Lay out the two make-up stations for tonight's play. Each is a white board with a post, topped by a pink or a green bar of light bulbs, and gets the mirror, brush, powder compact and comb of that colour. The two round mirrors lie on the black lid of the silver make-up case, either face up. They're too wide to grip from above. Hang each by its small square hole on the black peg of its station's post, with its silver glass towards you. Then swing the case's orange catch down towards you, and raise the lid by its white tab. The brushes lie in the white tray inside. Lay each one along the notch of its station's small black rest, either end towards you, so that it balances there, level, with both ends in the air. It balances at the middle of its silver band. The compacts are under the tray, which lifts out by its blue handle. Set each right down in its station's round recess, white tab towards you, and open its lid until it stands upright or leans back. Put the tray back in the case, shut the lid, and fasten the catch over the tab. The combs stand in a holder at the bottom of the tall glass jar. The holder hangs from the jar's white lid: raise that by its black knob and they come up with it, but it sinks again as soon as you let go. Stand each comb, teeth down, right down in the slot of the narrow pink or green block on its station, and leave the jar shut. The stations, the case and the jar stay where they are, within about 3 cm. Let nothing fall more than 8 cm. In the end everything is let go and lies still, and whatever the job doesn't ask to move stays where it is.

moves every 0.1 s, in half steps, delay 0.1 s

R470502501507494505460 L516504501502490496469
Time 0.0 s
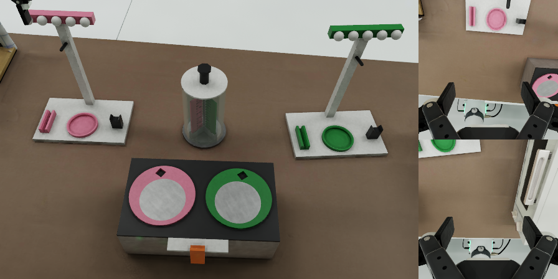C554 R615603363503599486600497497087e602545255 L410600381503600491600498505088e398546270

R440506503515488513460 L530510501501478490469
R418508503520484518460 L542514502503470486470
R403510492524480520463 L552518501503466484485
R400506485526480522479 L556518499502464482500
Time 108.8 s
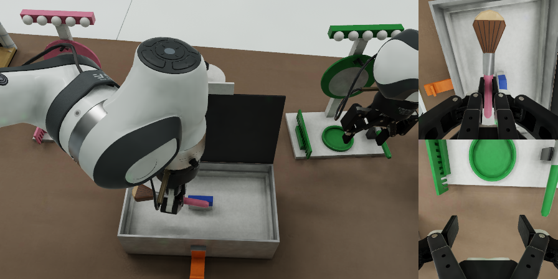C554 R583661367483599499598517505078e598547259 L485654328498600501517500599012e407545247

R454472438501504490500 L431474486497528494490
R450470438501504492500 L431474486497528494490
R450470436501504492500 L428476484497532494490
R444470433501506490500 L420476485497534494490
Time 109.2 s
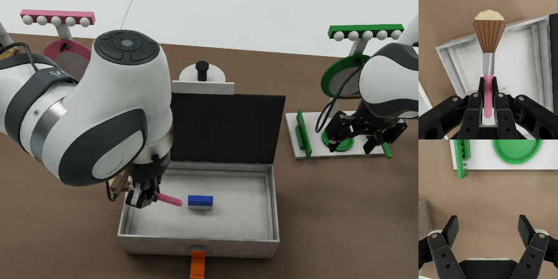C554 R573658359485599498599515504078e598545253 L473652329497600501531500595012e404545241

R457472442501504490500 L436478484497528492490
R453472442503504490500 L434476484497528492490
R449472442503506490500 L432476484497532492490
R440470439503506490500 L425474487497536492490
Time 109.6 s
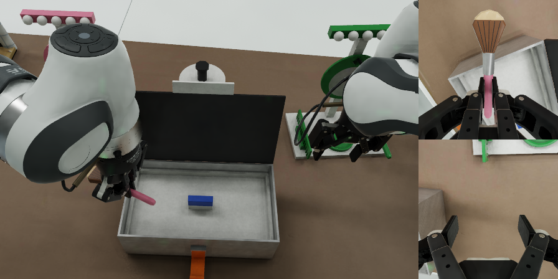C554 R564656352487599498599513503078e598544248 L461651331497600501544501590012e401546236

R455474450501506492500 L440476485497530494490
R452474452501504490500 L441478489499530494490
R450474454501506490500 L441480493500532496490
R439474451501506488500 L434480498500536496490
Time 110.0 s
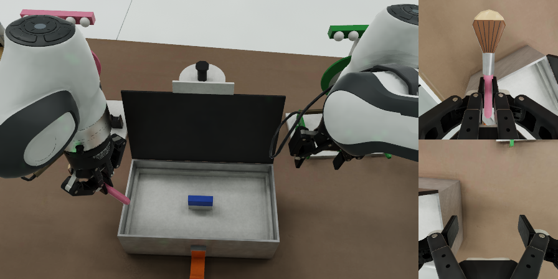C554 R553654347488599499599512502078e598543244 L451650332498600500556501583012e398547231

R454476456501504490500 L444482497500530498490
R450474458501504490500 L444484505500532498490
R448472462501506490500 L447486511502534500490
R439470465501506488500 L443488519502538500490
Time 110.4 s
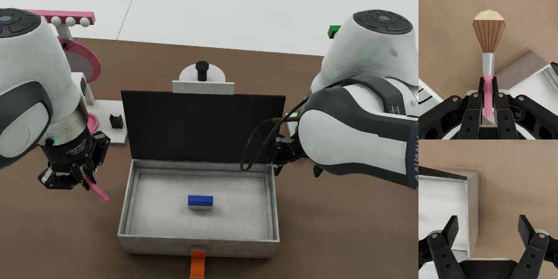C554 R542653341489599499599511502078e597543243 L443649334500600499567500575012e395547230

R451472472501506488500 L455488514502532500490
R444470479501504488500 L462492523502532500490
R438474485501506488500 L469496531502534500490
R429476488501506488500 L470500543502538500490
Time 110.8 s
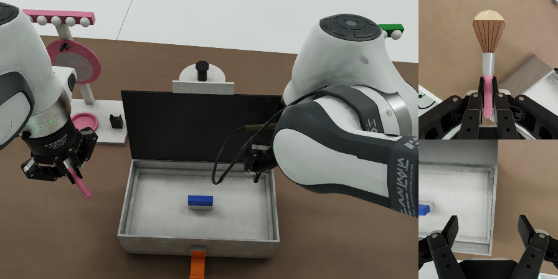C554 R531651337491600500600509501078e595543242 L436649337500600499577500564012e394547231

R441482495499506488500 L477500540502530500490
R436486500499504486500 L486506551500532500490
R432490504499506486500 L495510563500534500490
R420488505499506486500 L499512574498538500490
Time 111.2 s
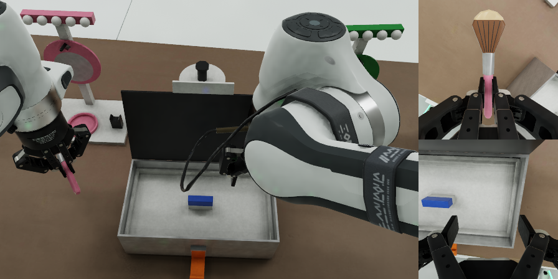C554 R520649333492600500600508500078e593544243 L432650341500600501585499553012e394546233

R434490508501506486500 L502512566498530500490
R432492508501506486500 L506516574498532500490
R428494506501506486500 L513518581498534502490
R418494505501506486500 L518520591500538502490
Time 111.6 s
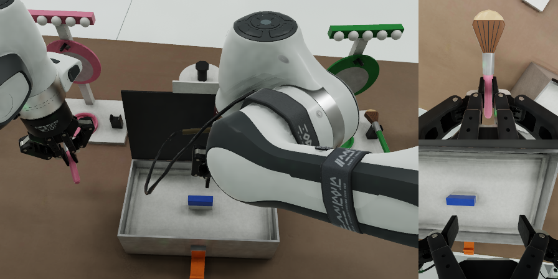C554 R508648332494600500600506499078e588545248 L432652349501600500592499540012e395545242

R436494508501506486500 L517516577500530502490
R455524510501506488500 L521520582498532500490
R475554514503506488500 L526522588498536500490
R487578515503506490500 L531522600500540500490
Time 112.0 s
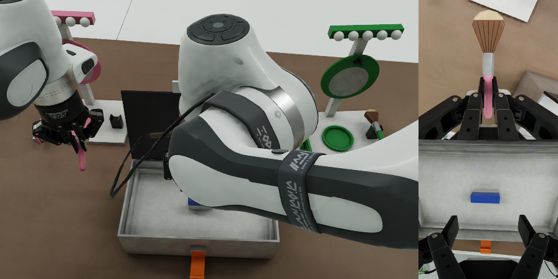C554 R498650331496600498600504499078e583547253 L434655358500600500596500527012e398544253

R491562517505504492500 L525518582500530502490
R495538514505504492500 L525524584500530502490
R501512512505504492500 L526528588500532502490
R503496510507504493500 L528530594500536502490
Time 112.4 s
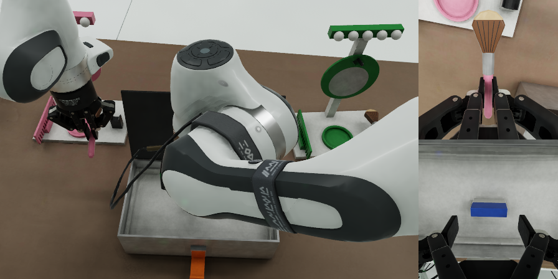C554 R496660331497600497600503498078e579549258 L437659369501600500599499513012e401546264

R503488510507504493500 L523524580500530502490
R503488510507504493500 L518532571500522502490
R503490508505504493500 L511534559500514502490
R504492504 L506534550502512502490
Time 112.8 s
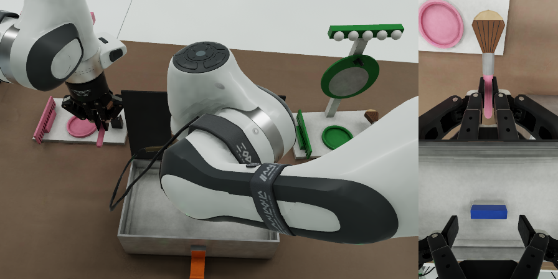C554 R496659332498600499600502497078e579550258 L440663378501600499600499501012e404548275

R506496501 L506530544502510502490
R508498501 L506526540502508502490
R508498501 L503520536502508502490
R504498500 L503516534502508502490
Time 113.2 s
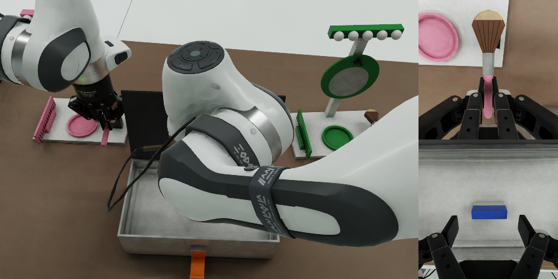C554 R496659333500600500600500496078e578550258 L441668382501600499600499500012e405550280

R502500500 L503514532502508502490
L503514530502508502490
L503514530502508502490
L500512528502508504490
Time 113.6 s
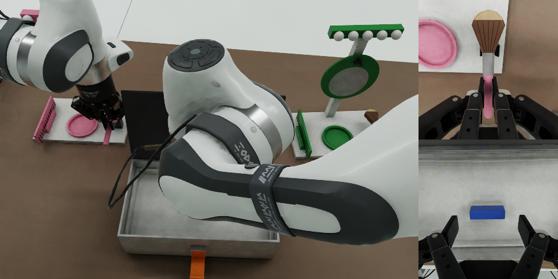C554 R497658333500600500600500496078e578550258 L441670384501600499600499499012e406551283

L500508524502508504490
L500502522502506502490
L502500520502506502490
L502498518502506502490
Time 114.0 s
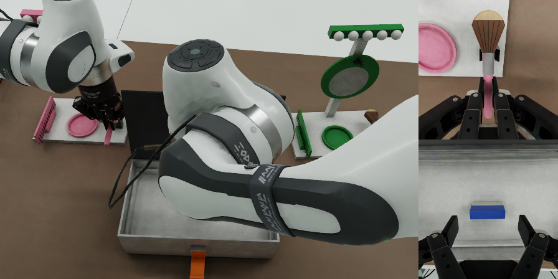C554 R497658333500600500600500496078e578550258 L441672385501600499600499499012e406552284

L502498518502506502490
L501500516
L501502510
L503502506
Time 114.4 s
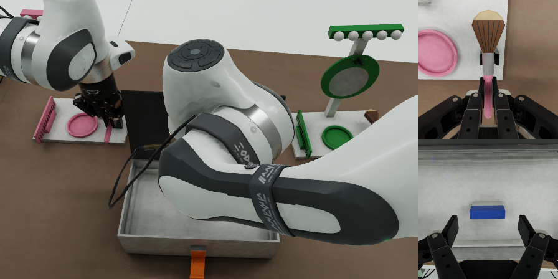C554 R497658333500600500600500496078e578550258 L441671387500600500600500497012e406552285

hold
hold
hold
L498498496
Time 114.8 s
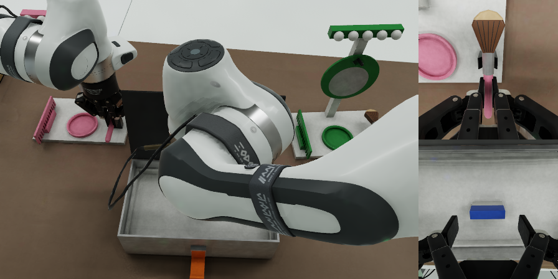C554 R497659333500600500600500496078e578550258 L441672387500600500600500496012e407553286

L498498496
L498498496
L498498496
L498498496
L498498496
L498498496
R500510498 L499500492
R499520494 L499502490
R499538494 L499502490
R499554494 L499502490
R496560496 L499510490
R496560498 L499516490
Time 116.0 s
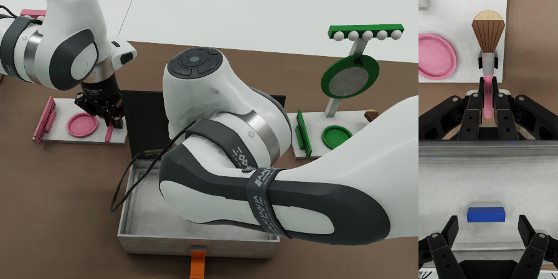C554 R497663332501600499600499496078e577550259 L441672387500600500600500496012e407553286

R496540500 L499522492
R496522500 L502524496
R496508500 L502520500
L502516502
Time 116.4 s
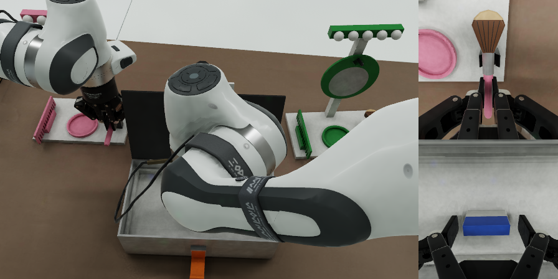C554 R497669332502600498600498497078e576552261 L441674386500600499600500496012e407553286

L502512504
L503510506
R502502498502500502460 L503510506
R502500498502500502460 L503510506
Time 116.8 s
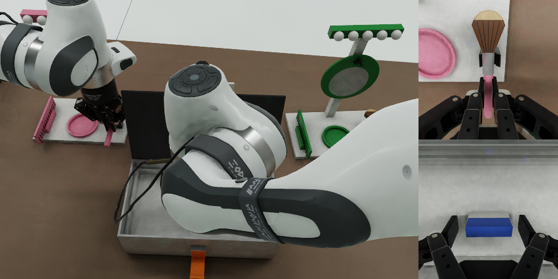C554 R496669332500600500600500497078e576552261 L441674386500600500600500496012e407553286

R504498498502500500460 L502510504500500500523
R504496498500500500460 L502508502500500500523
R504468496500500500460 L500482498500500500523
R504442496500502500460 L499454494500500500512
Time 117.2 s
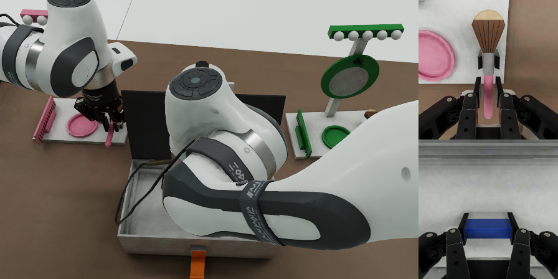C554 R496669332500600500600500497051e576551261 L441675386500600500600500496028e407553286

R504416496500502500460 L501442494
R503396494 L499432490
R501400494 L499442486
R497412494 L499456484
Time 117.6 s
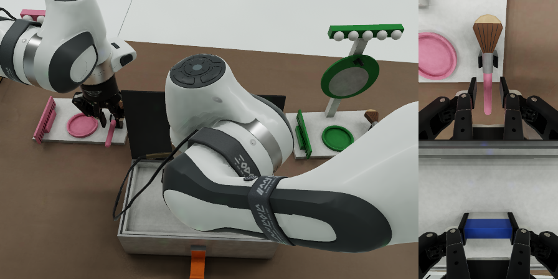C554 R497661332500600502600500497051e578550258 L441671387500600501600500496034e407552285

R497442494 L490456459
R494466497 L480452433
R492482497 L474446412
R492486497 L477452418
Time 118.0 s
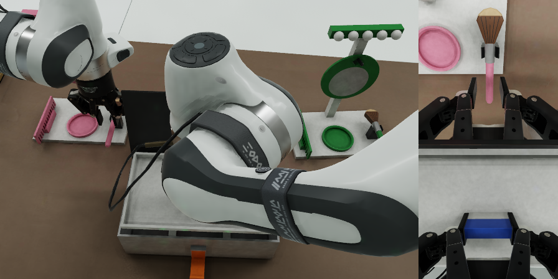C554 R498654332500600503600500497051e581548255 L440667384500600500600500496034e405550281

R519482488 L474452412
R546478478 L472452406
R572474470 L469452400
R572474470 L475458416
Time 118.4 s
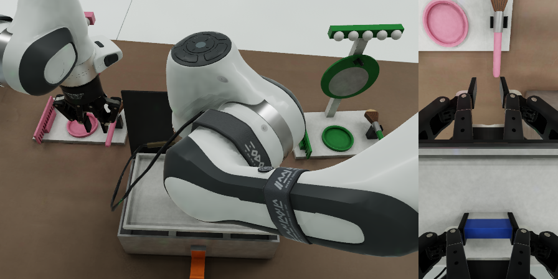C554 R500653331501600502600499496051e582547253 L437662374499600500600501496034e402547270

R584476469496498504490 L474456414
R590478470496498504490 L474456410
R598482473495496507490 L471454402
R580486477495496507490 L477460416
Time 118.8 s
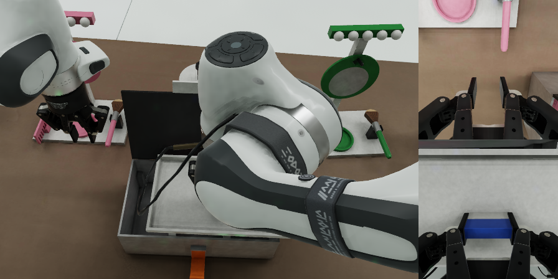C554 R512651329503600502600497495051e588545247 L433657364498600500600502496034e399545258

R581488483497496506490 L476456414
R581490487497498506490 L474454410
R589492488497498508490 L473452404
R571490490499498508490 L479460418
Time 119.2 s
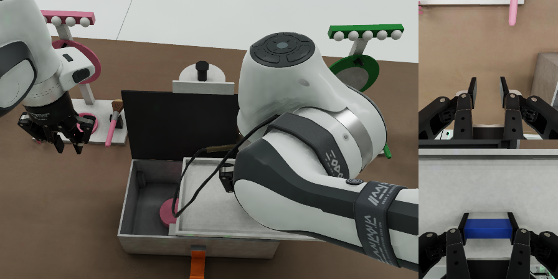C554 R525651328504600501600496495051e593543241 L429652353498600500600502496034e395544246

R576490491499496508490 L479458416
R576488491499496508490 L476458412
R586490494499496508490 L475454404499500494500
R572490496501498510490 L481460417501500494500
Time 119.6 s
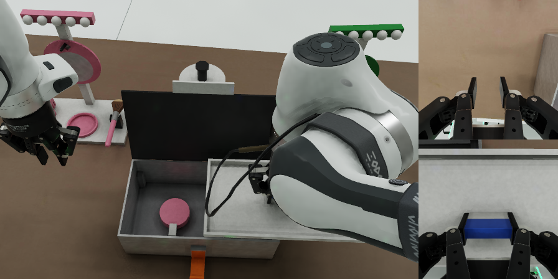C554 R537651327504600500600496495051e598543236 L425647343497600500600503496034e391546234

R576490495501498508490 L489470441501500492500
R578490495501496508490 L497482462501500492500
R586490494503496508490 L502492476499500492500
R572490498503496508490 L505496484499500492500
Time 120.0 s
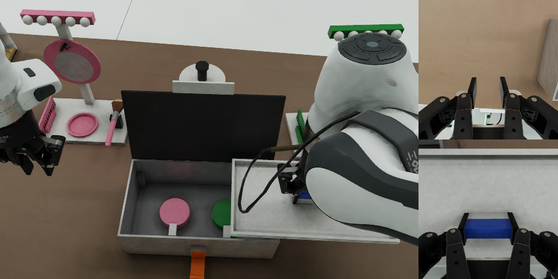C554 R549652327503600499600497495051e602543232 L423643336497600501600503496034e389549224

R578488497503496506490 L505496486497500492500
R582490499505494506490 L505494488499500492500
R592490500504494504490 L507494487499498492500
R578490499504494504490 L503494490
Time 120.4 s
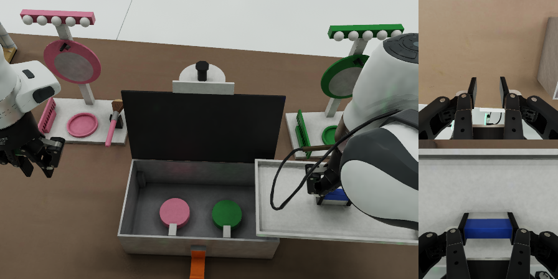C554 R560652327501600498600499494051e606543227 L423643336498600500600502496034e388549224

R577498489504496504490 L501494490
R578508479504496502490 L499496494
R586518472504494502490 L500498496
R568514476506494503490
